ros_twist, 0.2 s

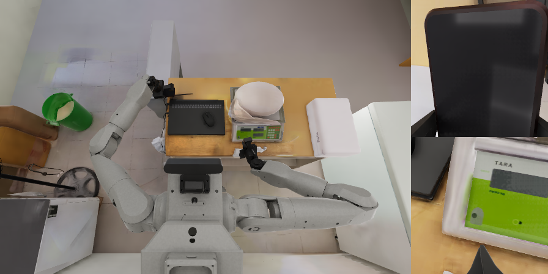R 378 -264 171, 77 20 -60, 26 -97 1, 0. L 736 259 151, 23 -14 -96, -97 -5 -22, 72. Camera 46 -36 1338, 30 0 -95, 1 -100 0

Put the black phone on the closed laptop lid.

right_twist: {linear: {x: 0.000, y: 0.000, z: 0.000}, angular: {x: 0.00, y: 0.00, z: 0.00}}
right_gripper: {position: 0.000}
left_twist: {linear: {x: -0.089, y: -0.106, z: 0.007}, angular: {x: -0.02, y: 0.13, z: 0.04}}
left_gripper: {position: 0.062}
